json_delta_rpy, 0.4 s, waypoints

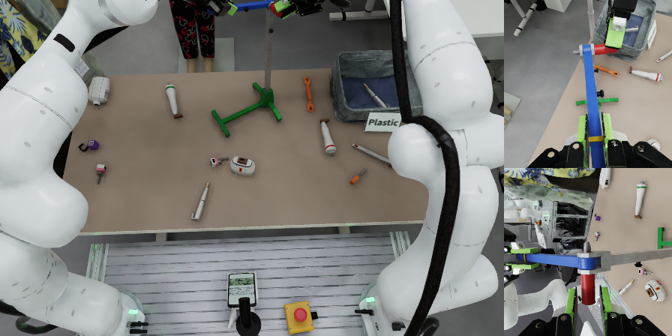R 631 -103 425, -14 87 -48, 23 -44 -87, 28. L 605 25 463, 31 -60 -74, -89 -46 0, 17. Camera -140 -8 1093, 45 -1 -89, -4 -100 -1

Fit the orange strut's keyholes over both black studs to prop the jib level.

{"right": {"position": {"x": 5.4, "y": -28.5, "z": 14.1}, "rotation": {"roll": -0.3, "pitch": 0.0, "yaw": 0.0}, "grip": 0.32}, "left": {"position": {"x": 1.3, "y": 0.5, "z": 0.1}, "rotation": {"roll": 0.0, "pitch": -0.1, "yaw": 0.0}, "grip": 0.00}}
